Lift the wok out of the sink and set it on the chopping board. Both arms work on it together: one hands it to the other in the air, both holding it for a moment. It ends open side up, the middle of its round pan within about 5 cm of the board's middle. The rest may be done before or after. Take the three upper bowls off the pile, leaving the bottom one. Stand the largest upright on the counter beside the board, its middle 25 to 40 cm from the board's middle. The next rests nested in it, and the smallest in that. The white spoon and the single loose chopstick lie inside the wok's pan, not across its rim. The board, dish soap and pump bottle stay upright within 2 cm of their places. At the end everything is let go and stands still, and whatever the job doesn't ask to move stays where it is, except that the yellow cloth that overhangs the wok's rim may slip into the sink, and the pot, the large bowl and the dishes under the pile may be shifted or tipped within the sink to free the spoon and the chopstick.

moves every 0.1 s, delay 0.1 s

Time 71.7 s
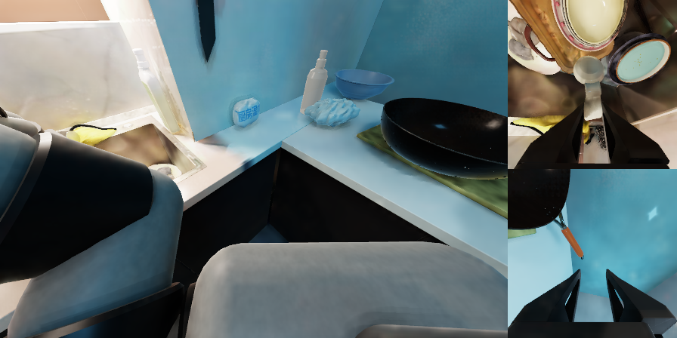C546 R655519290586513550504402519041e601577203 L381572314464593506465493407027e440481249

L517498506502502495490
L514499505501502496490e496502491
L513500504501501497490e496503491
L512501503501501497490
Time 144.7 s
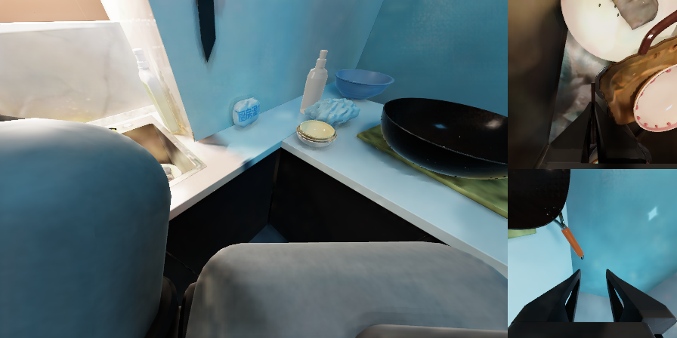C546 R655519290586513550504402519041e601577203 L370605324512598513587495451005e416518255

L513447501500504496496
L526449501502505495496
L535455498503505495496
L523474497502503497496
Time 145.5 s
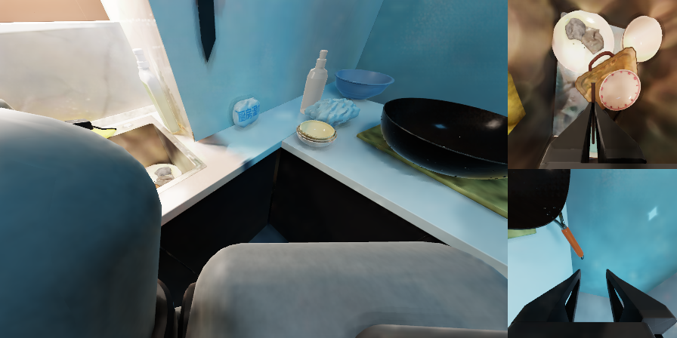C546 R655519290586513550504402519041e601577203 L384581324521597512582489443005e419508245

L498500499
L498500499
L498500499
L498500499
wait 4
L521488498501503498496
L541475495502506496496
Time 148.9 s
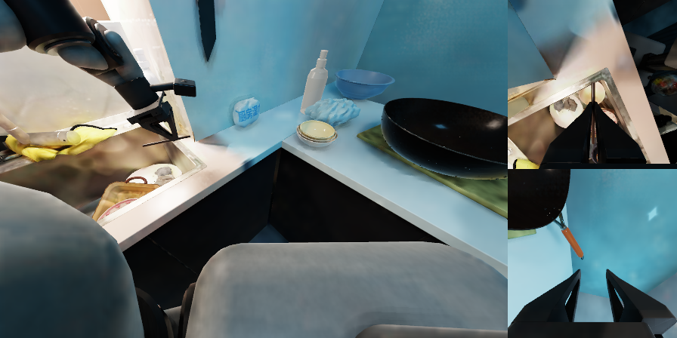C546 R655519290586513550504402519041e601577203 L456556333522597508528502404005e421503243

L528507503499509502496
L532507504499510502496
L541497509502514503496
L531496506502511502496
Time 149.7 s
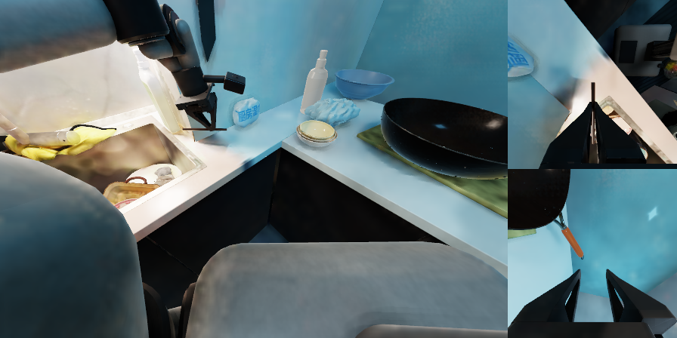C546 R655519290586513550504402519041e601577203 L477555338517598506503506400005e421508261

L529497506502509502496e513495516
L533493509504510502496
L542491509505514502496
L530497504503510501496
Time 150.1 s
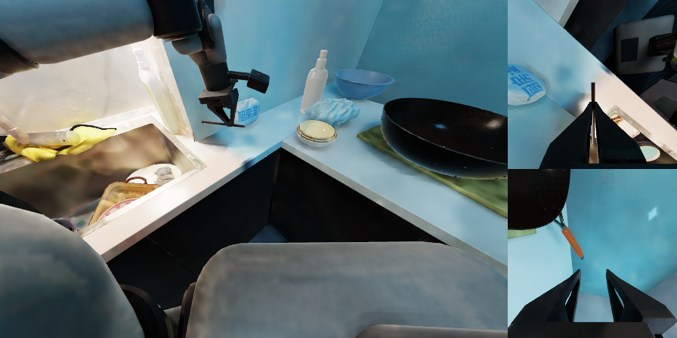C546 R655519290586513550504402519041e601577203 L490553341514599507487509401005e427507270

L529498504503509500496
L534497504504510500496e515497515
L541495504504512500496e519495518
L531494503504509499496
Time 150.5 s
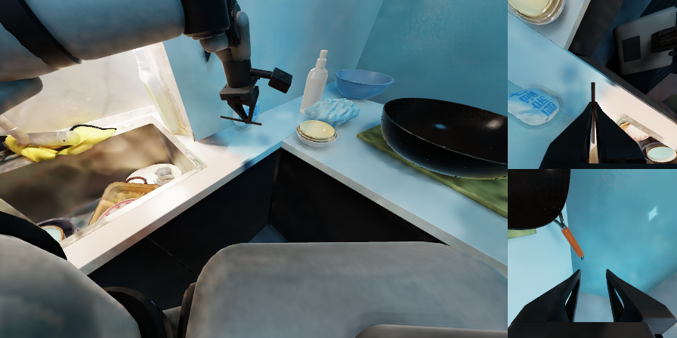C546 R655519290586513550504402519041e601577203 L502552343514599508475512404005e431507277

L530494503504509498496
L535495503505510497496
L542494503506511496496
L531496501505508497496
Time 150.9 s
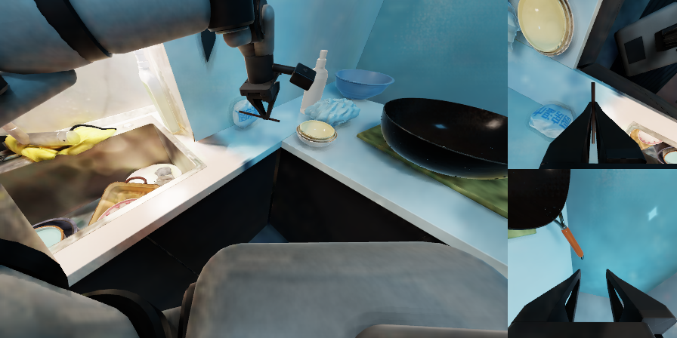C546 R655519290586513550504402519041e601577203 L512550344517598511465516408005e436507282

L529496501505507497496e512499509
L535495501505509495496e513501511
L542494498505511494496
L531496497504508496496
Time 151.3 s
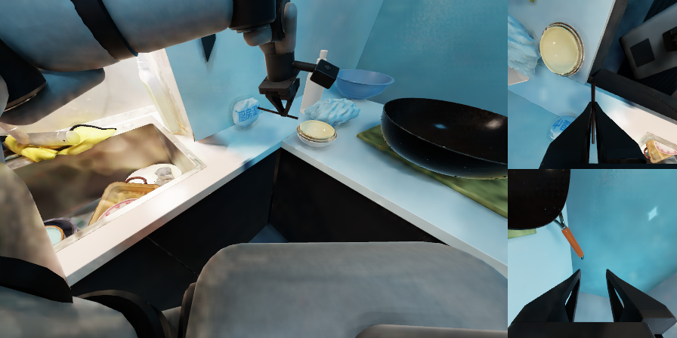C546 R655519290586513550504402519041e601577203 L526548345524596515455524414005e441508287

L530496499504507495496
L535495500505508494496
L542494498506510493496
L531496497505507495496
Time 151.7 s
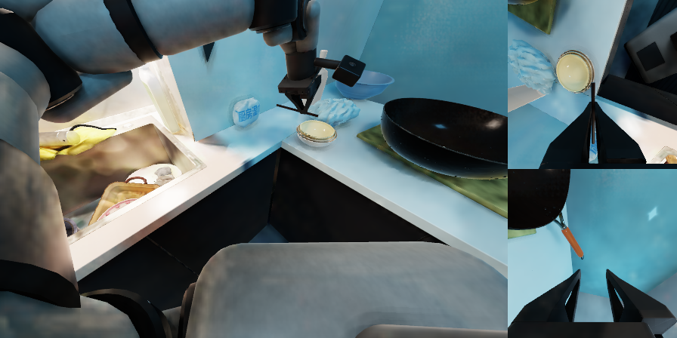C546 R655519290586513550504402519041e601577203 L538546344532593517449532420005e445509292

L530496498505507495496
L535495499505508494496
L542494497505510493496
L531495497504508495496
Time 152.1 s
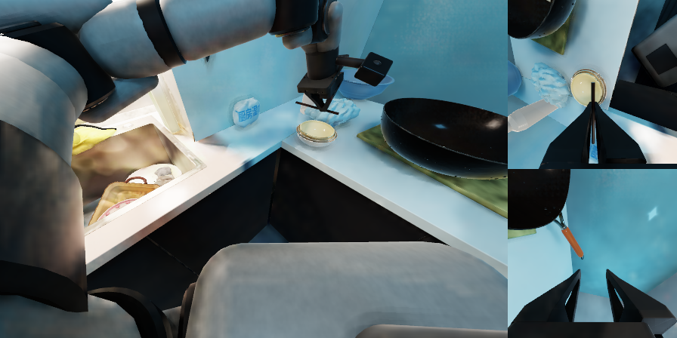C546 R655519290586513550504402519041e601577204 L551544344540590519444540428005e450512296

L530495497505507495496e514513512
L535493498506508493496e517515513
L542494496505510492496
L530496496504507495496
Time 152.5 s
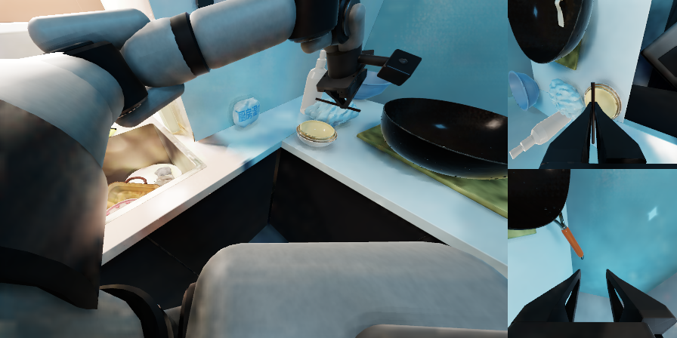C546 R655519290586513550504402519041e601577204 L563542344548585520440549437005e456516301

L530495497504507495496
L536493497505509494496
L541493495505510493496
L531494494504507494496
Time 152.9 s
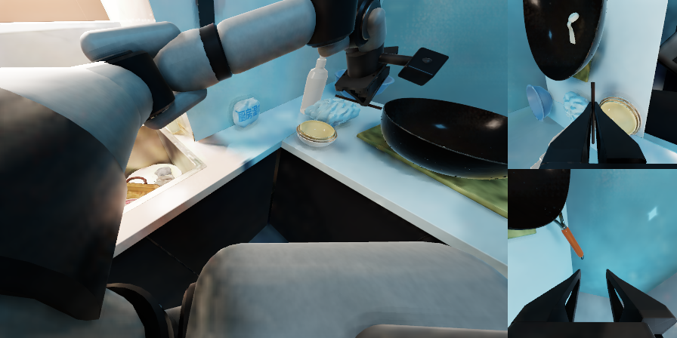C546 R655519290586513550504402519041e601577204 L573540344554582519437555445005e463518304

L530495495504507494496
L535494497505508493496
L541493496505509493496
L531494494504508495496
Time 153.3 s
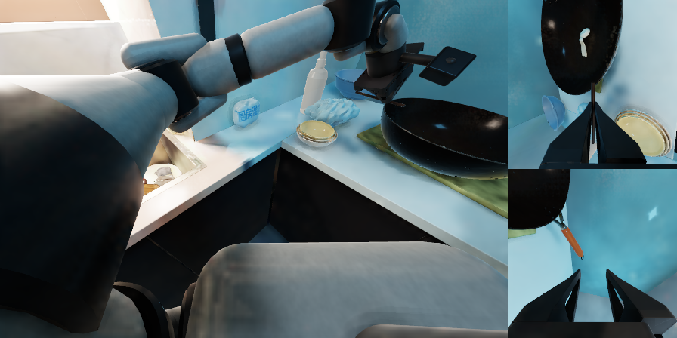C546 R655519290586513550504402519041e601577204 L585538344562576518437562454005e470521307

L530494493504508495496e521511504
L535493495505508493496e525513504
L541493494505509492496
L531494493503508494496
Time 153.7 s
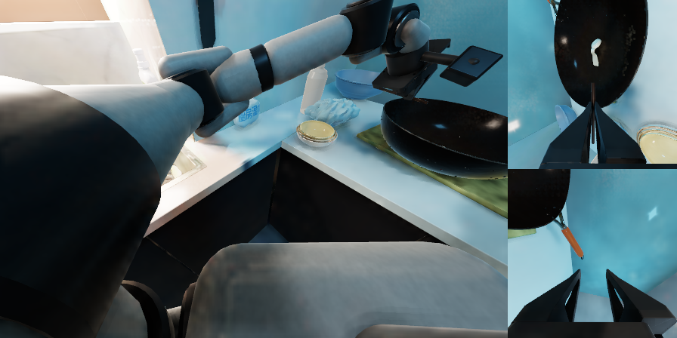C546 R655519290586513550504402519041e601577204 L597536344568571516437569465005e479524308

L530497493503507495496
L535498495505507494496
L541500493505509494496
L530498491503507496496
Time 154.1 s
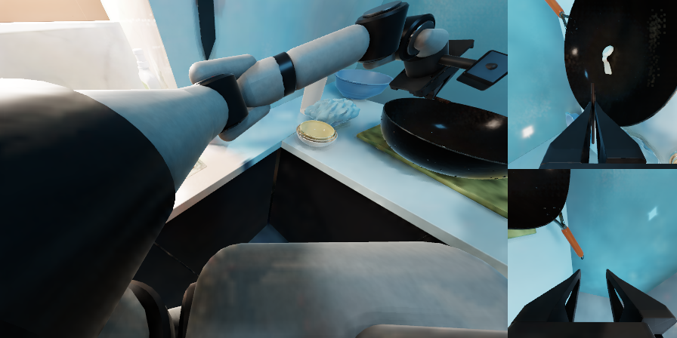C546 R655519290586513550504402519041e601577204 L609536344574565514439575475005e489526308

L522511492502503499496
L520522494502502501496
L521532495502502502496
L516519494
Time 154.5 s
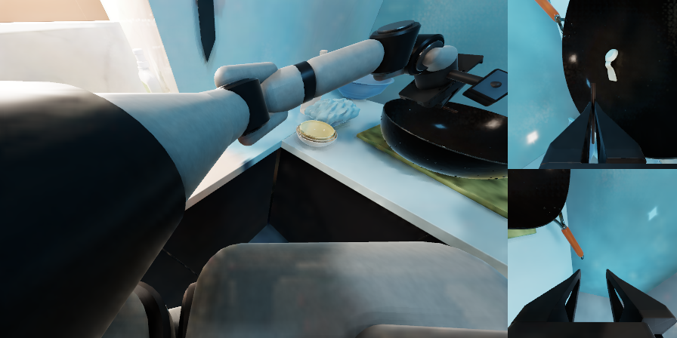C546 R655519290586513550504402519041e601577204 L619543343575565512437575481005e498527307

L514519494501501501496
L514527496501500503496
L514533495501500504496
L512521494e512511497
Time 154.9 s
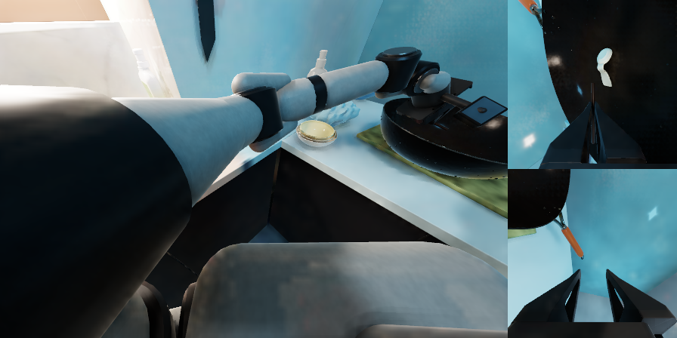C546 R655519290586513550504402519041e601577204 L624554343571569513434572481005e503529305

L511516494501500501496e511510497
L510518495
L509517496500500502496
L509513496
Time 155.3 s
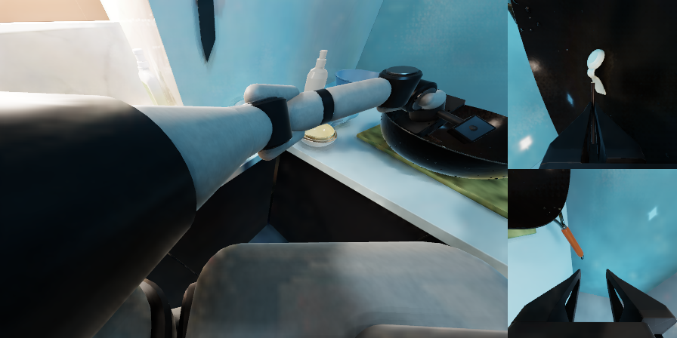C546 R655519290586513550504402519041e601577204 L626562343569571515431570481005e507532304

L508509495501501500496
L507507494
L507505496500501500496
L506506496
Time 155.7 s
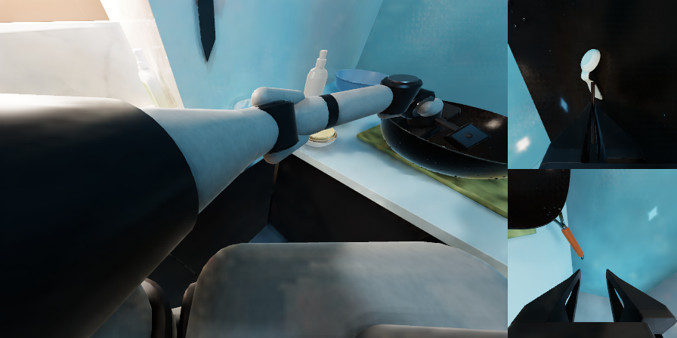C546 R655519290586513550504402519041e601577204 L628566343567572515430569480005e510533303

L506506495501501500496
L506506495
L506504496
L505501496
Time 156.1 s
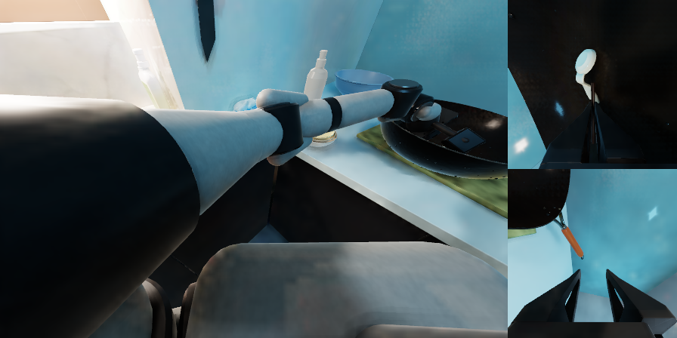C546 R655519290586513550504402519041e601577204 L629569343566573516429568480005e511533303

L504499495
L504498495
L504499495
L504499496
L503499497
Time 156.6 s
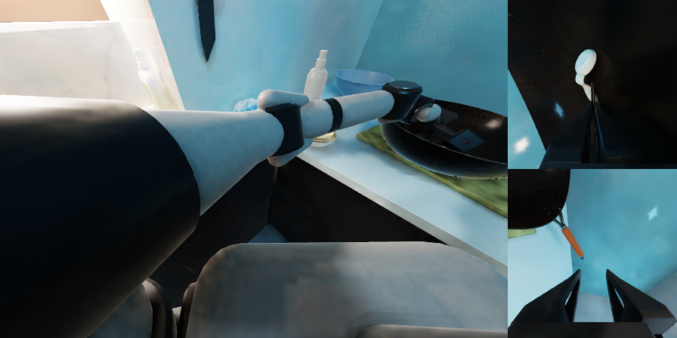C546 R655519290586513550504402519041e601577203 L629569342567573516430568481005e512533302

L502500498
hold
hold
L500501500500500501518
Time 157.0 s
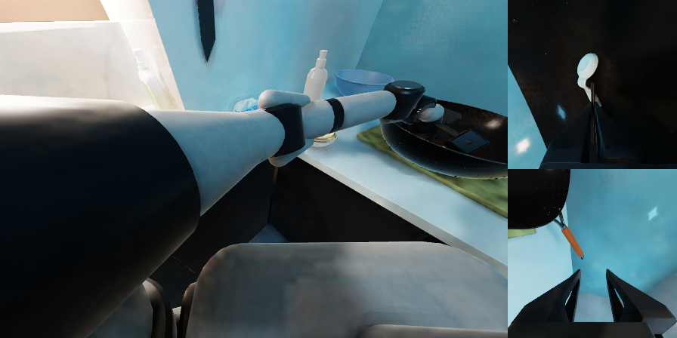C546 R655519290586513550504402519041e601577203 L630569342567572515430569481005e512533302

L500501500500500501518
L499501500500500501513
L499502501
L499502501
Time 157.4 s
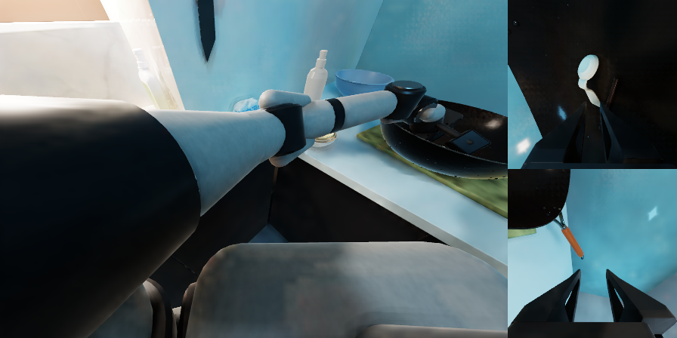C546 R655519290586513550504402519041e601577203 L630568341567572515430569482021e512533302

L498502501
hold
L499496500
L499491500
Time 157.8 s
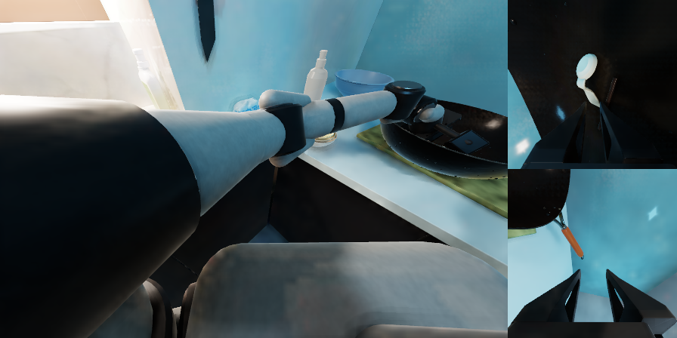C546 R655519290586513550504402519041e601577204 L630569341567573515429568481021e512533302

L497480499
L495473498
L492467500
L491465500
